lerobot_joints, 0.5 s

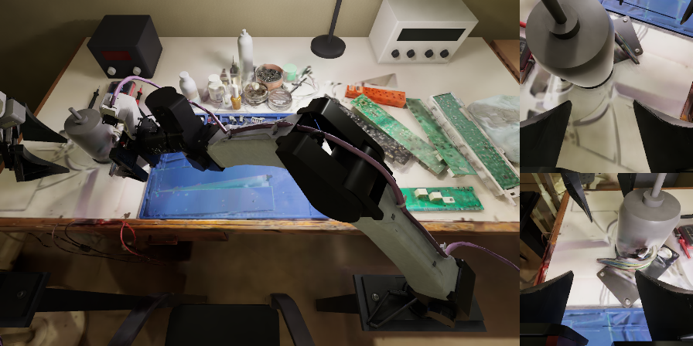R joints 59 145 107 25 -30 -6, 280 191 79, 1 98 -19, 100 -1 -1, 87. L joints 6 82 41 -23 52 62, 292 346 69, 35 -75 -56, -92 -39 -5, 86. Camera -19 -122 524, 49 1 -87, 1 -100 0
{"right_j1.pos": 58.6, "right_j2.pos": 144.5, "right_j3.pos": 106.8, "right_j4.pos": 25.2, "right_j5.pos": -30.4, "right_j6.pos": -6.1, "right_grip.pos": 100, "left_j1.pos": 6.0, "left_j2.pos": 82.4, "left_j3.pos": 41.2, "left_j4.pos": -23.1, "left_j5.pos": 51.6, "left_j6.pos": 61.6, "left_grip.pos": 99}

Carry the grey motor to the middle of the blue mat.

{"right_j1.pos": 58.6, "right_j2.pos": 144.5, "right_j3.pos": 106.8, "right_j4.pos": 25.2, "right_j5.pos": -30.4, "right_j6.pos": -6.1, "right_grip.pos": 100, "left_j1.pos": -0.7, "left_j2.pos": 71.3, "left_j3.pos": 28.7, "left_j4.pos": 2.0, "left_j5.pos": 36.9, "left_j6.pos": 26.2, "left_grip.pos": 100}
